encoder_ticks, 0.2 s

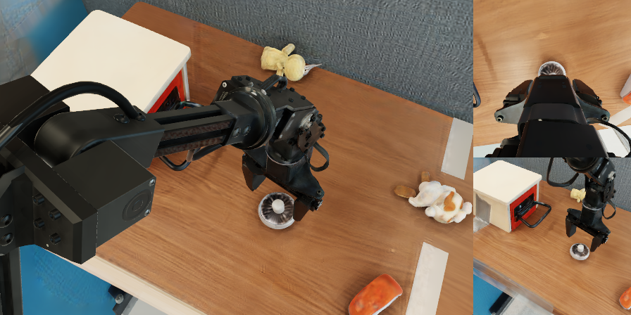R joints -13 18 19 4 50 -6, 325 -68 62, 3 1 -100, -15 -99 -1, 56. Camera 28 -180 629, 47 26 -84, 49 -87 0
1905,2253,2260,2088,2616,1977,56

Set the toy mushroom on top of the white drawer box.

1911,2277,2236,2083,2623,1983,56
